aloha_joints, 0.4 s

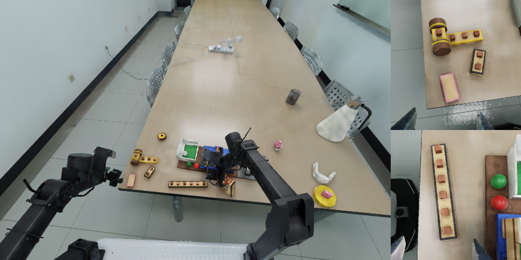R joints 13 94 77 -58 -35 -64, 310 -132 140, 5 61 -79, 99 -14 -4, 57. L joints -9 53 56 -48 3 5, 268 251 201, 66 -16 -73, -25 -97 -1, 51. Camera -64 -69 820, 67 0 -74, 2 -100 2
[-0.154, 0.932, 0.972, -0.834, 0.055, 0.080, 0.58, 0.226, 1.635, 1.338, -1.012, -0.610, -1.114, 0.65]

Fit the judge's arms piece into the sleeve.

[-0.154, 0.932, 0.972, -0.834, 0.055, 0.080, 0.59, 0.393, 1.737, 1.386, -0.936, -0.515, -1.044, 0.65]
